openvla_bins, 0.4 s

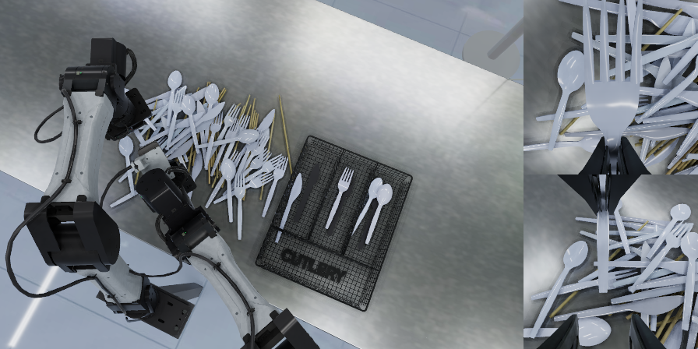R -221 -16 905, -43 -53 73, 85 -51 13, 34. L -279 -106 921, -5 16 99, 84 -52 13, 8. Camera 1002, 0 -23 -97

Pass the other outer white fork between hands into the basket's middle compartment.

127 127 128 128 128 128 90 128 128 128 128 128 128 0
